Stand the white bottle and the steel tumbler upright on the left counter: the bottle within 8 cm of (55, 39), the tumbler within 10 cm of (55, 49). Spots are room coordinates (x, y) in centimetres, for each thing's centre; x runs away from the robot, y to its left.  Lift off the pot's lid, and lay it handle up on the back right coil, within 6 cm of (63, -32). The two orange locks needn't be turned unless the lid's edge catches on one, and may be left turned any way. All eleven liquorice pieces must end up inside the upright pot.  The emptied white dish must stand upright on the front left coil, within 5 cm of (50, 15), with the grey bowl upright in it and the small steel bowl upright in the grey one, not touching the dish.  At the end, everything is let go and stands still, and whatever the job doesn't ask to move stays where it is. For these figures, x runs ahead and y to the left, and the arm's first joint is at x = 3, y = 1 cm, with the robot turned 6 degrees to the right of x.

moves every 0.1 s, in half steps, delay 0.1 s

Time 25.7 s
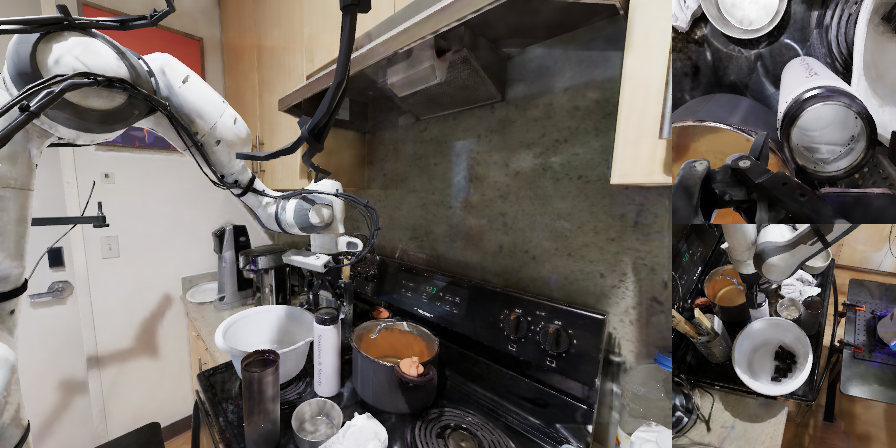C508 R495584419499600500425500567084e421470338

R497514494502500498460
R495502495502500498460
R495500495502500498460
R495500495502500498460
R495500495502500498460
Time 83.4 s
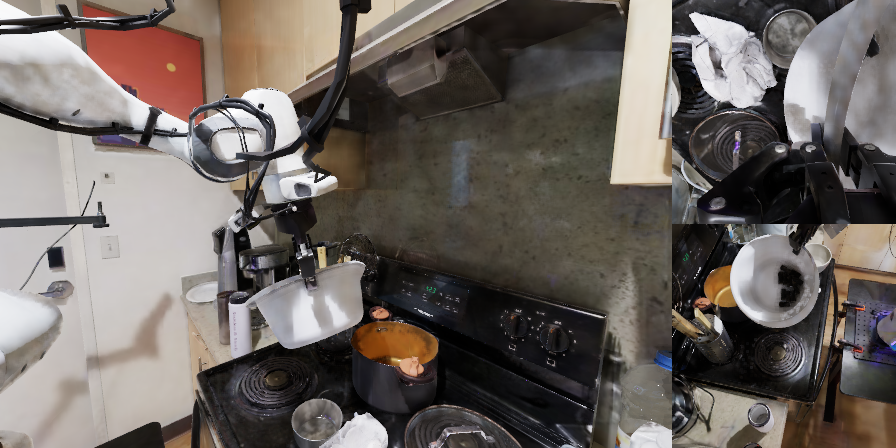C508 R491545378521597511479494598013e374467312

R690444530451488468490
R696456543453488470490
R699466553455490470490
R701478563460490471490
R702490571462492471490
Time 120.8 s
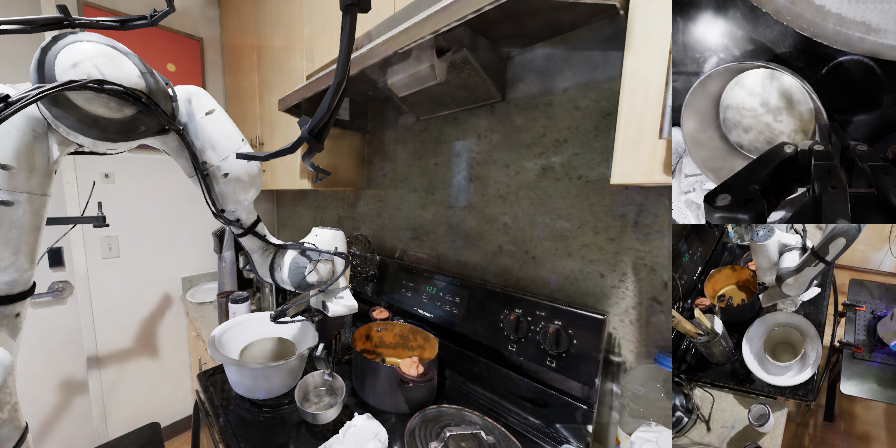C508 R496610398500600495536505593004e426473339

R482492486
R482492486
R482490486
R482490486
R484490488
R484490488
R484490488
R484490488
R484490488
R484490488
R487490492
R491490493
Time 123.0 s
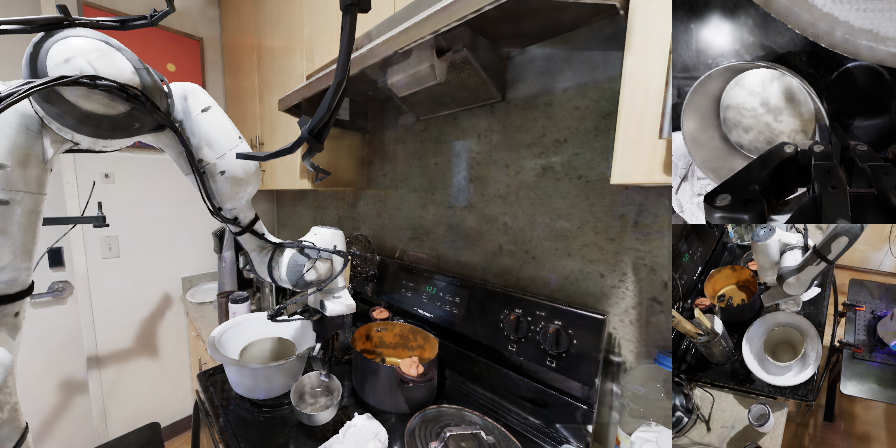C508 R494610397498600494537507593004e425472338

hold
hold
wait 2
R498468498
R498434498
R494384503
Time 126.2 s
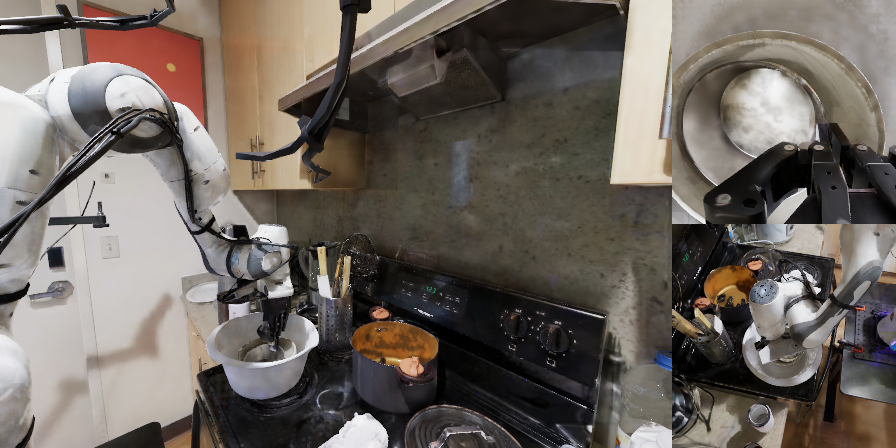C508 R457612430499600499534501594004e418473348

R512520510501504496497
R512518510501504496497
R511518509501504496497
R511518509501504496497
R509518509501504496497
R509518509501504496497
R509518509501504496497
R509518509501504496497
R509518509499504496497
R509516507499504496497
R507512507
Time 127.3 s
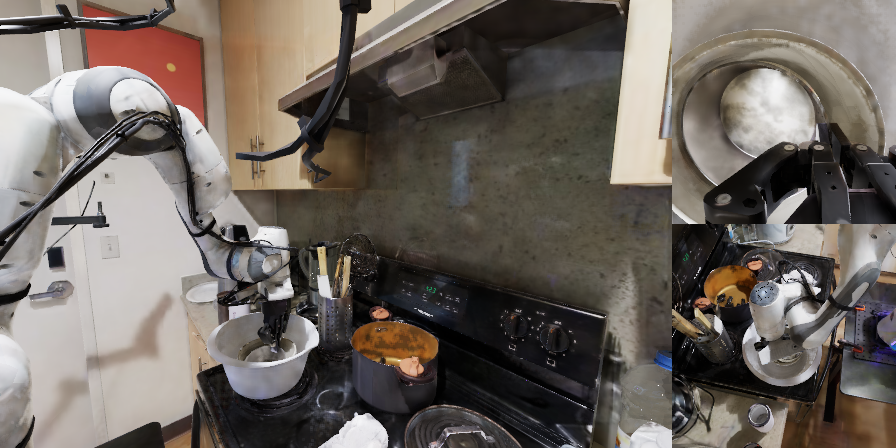C508 R457614431499600500535500594004e419474348

R505508507
R505506507
R505504507
R505506507
R505504505
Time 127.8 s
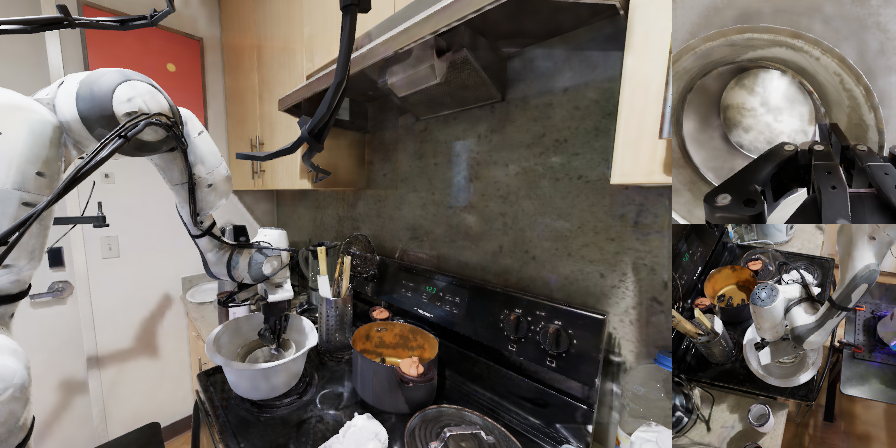C508 R457614431500600500535500594004e419474349

R505504505
R505504505
R505504505
R505504505
R505504505
R505502505
R503502504
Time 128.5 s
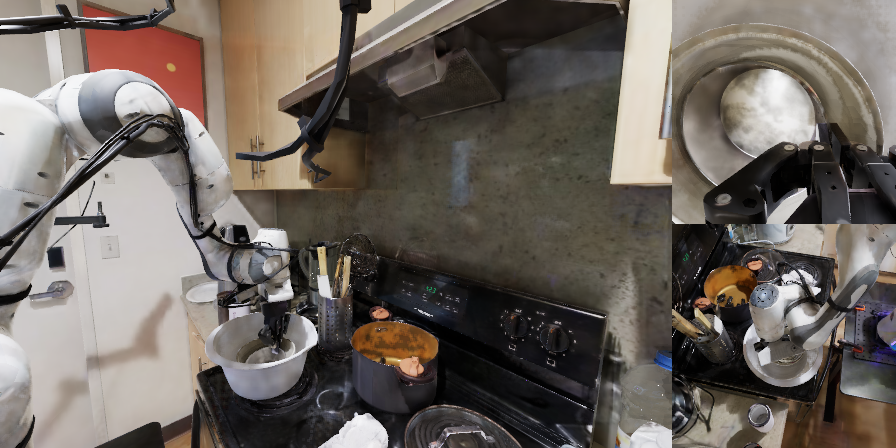C508 R458615431501600500536500593004e419474349

hold
hold
hold
R500500500500500500514
R500500498500500500511
R500472498500500500510
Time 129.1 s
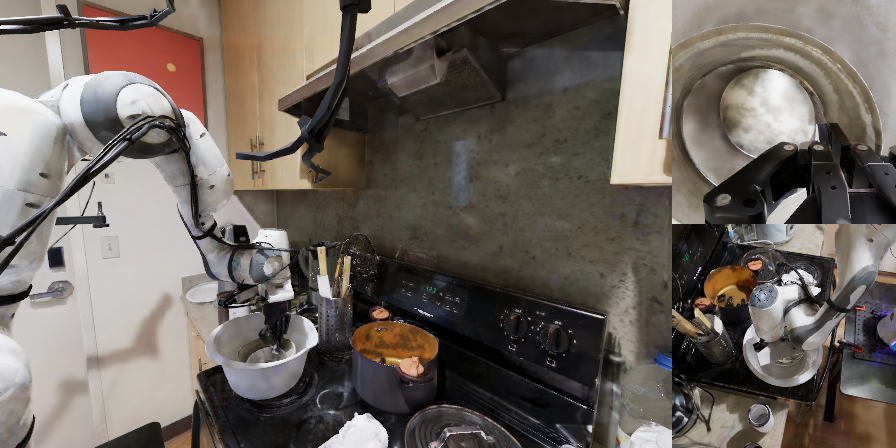C508 R458615432501600499536500593008e419474349

R500446498
R499406496
R495372491
R493344479500500500513
R489330467500500502513
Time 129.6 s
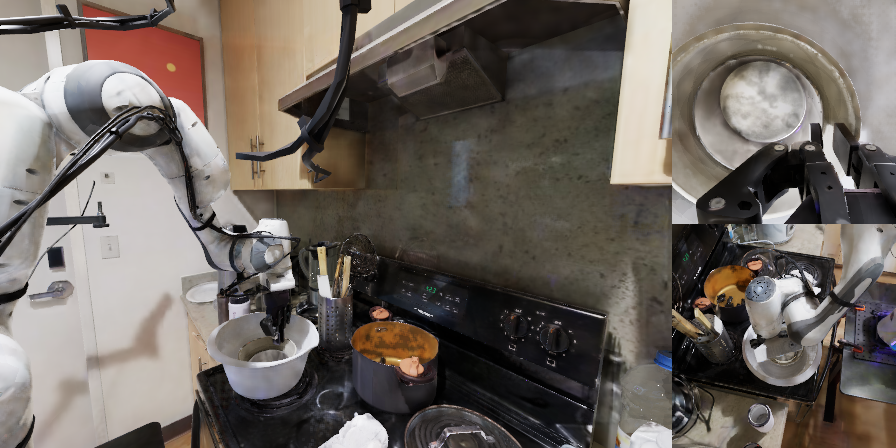C508 R459606433502600500536500593015e417472345

R485328450501500504533
R483330438501498504524
R483356438501496506533
R484380442501496506526
R484426456501496508518
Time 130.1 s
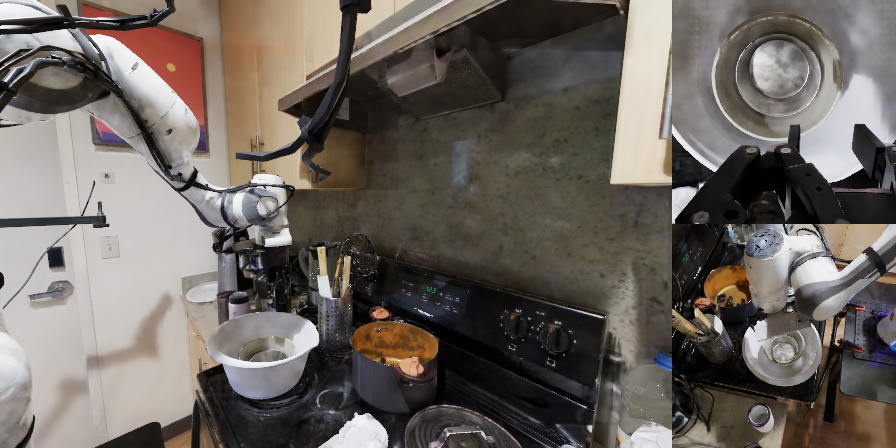C508 R460577427504600500538499592046e407465330

R484462470501494508510
R485486478499494508500
R485498482499494508500
R486498484499494508500
R486498484499494508500
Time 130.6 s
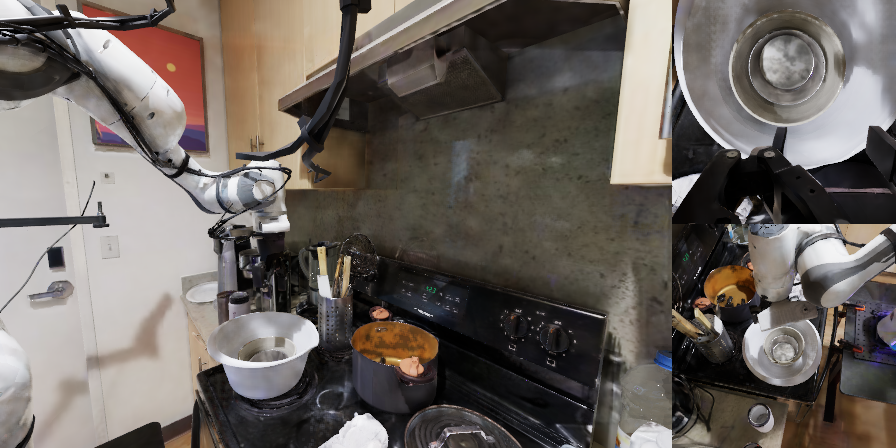C508 R460570424504600500538499592060e404464325

R486498484499494508500
R486498486501494508500
R486498486501494508500
R486498486501494506500
R488496486501494506500
R488496486501494506500
R488496486501494506500
R488496486501494506500
R488496486501494506500
R488496486501496506500
R490494487
R491494491
R491496495
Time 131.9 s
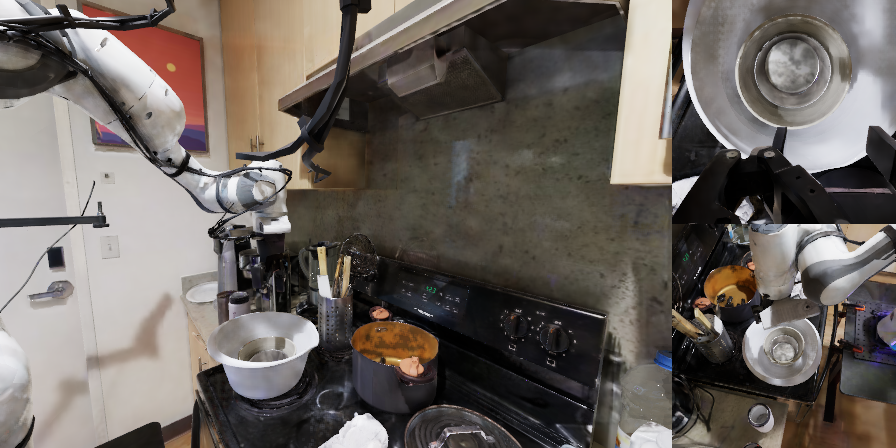C508 R459570423501600500536500593060e404464324

R494496497
R495498497
R498498498
hold
hold
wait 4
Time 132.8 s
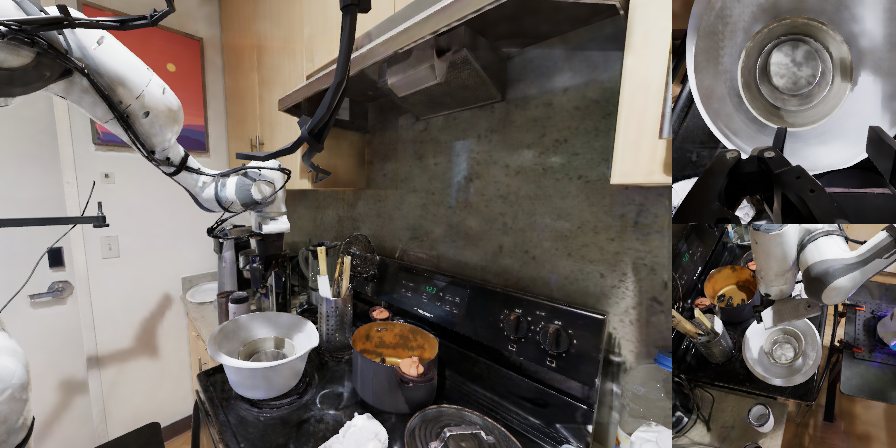C508 R458570423501600500536500593060e403464323

hold
hold
hold
hold
hold
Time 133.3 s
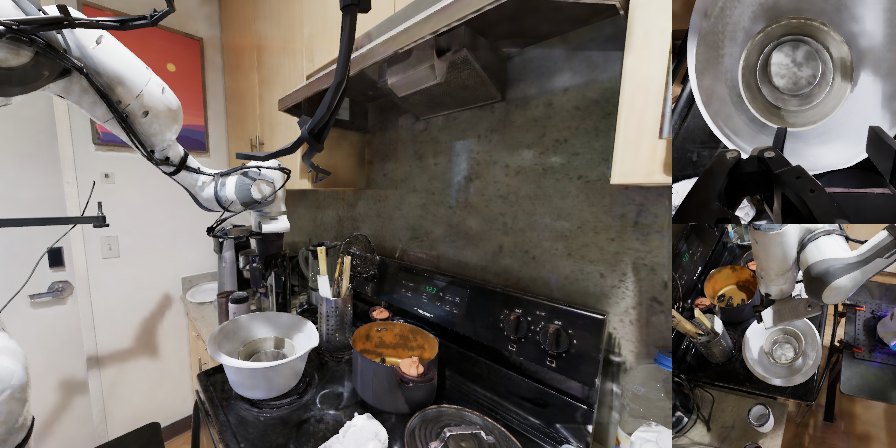C508 R458570423501600500536500593060e403464323

hold
hold
hold
hold
hold
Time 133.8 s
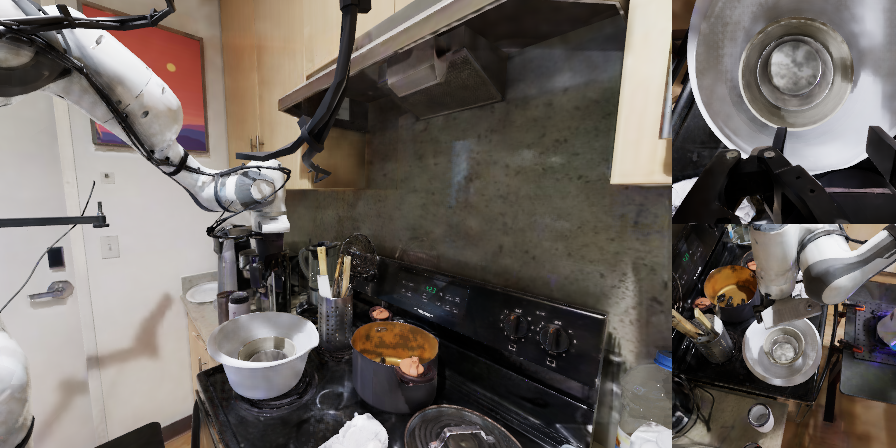C508 R458570423501600500536500593060e403464323

done
